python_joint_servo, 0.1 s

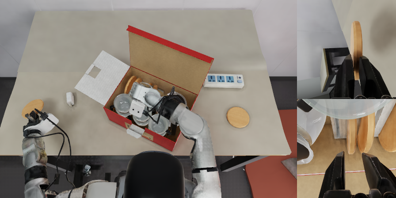R joints -106 -11 84 40 -17 -6 78, 381 30 140, 49 -16 -86, 38 92 4, 21. L joints 15 69 15 18 7 3 -8, 279 475 94, 82 44 -36, -25 -30 -92, 7. Camera -6 5 876, 43 4 -90, 6 -100 -1
right.servo_j([-1.844, -0.201, 1.472, 0.699, -0.293, -0.112, 1.358])
right.gripper.move(0.021)
left.servo_j([0.260, 1.198, 0.270, 0.318, 0.119, 0.055, -0.142])
left.gripper.move(0.007)

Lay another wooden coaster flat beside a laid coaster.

right.servo_j([-1.853, -0.195, 1.481, 0.690, -0.300, -0.098, 1.360])
right.gripper.move(0.020)
left.servo_j([0.245, 1.198, 0.216, 0.363, 0.168, 0.051, -0.114])
left.gripper.move(0.000)
